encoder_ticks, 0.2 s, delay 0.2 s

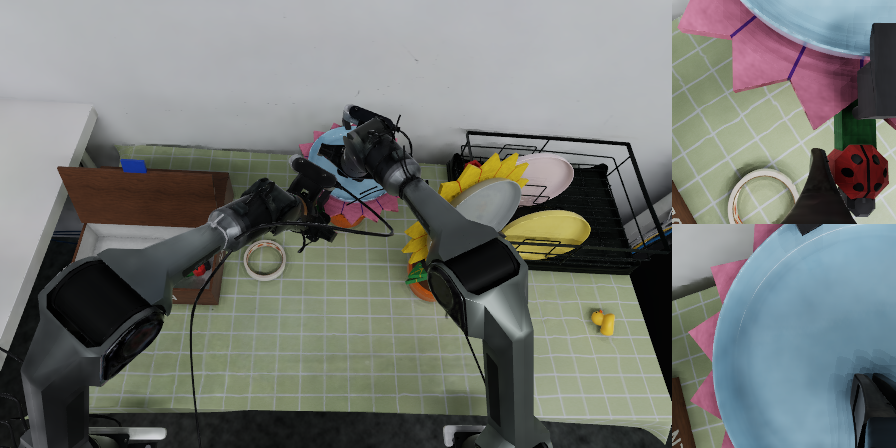R joints 27 129 -111 -13 54 51, 506 -92 188, 42 4 -91, -29 -94 -17, 0. L joints -38 118 -85 3 32 -9, 402 -14 171, 38 -26 -89, -57 -82 0, 43. Camera 5 -2 893, 47 -7 -88, -1 -100 8
2359,3516,785,1902,2658,2626,0,1611,3394,1078,2079,2413,1950,43

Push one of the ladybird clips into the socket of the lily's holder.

2357,3540,767,1916,2688,2613,0,1684,3268,1184,1995,2502,2169,43
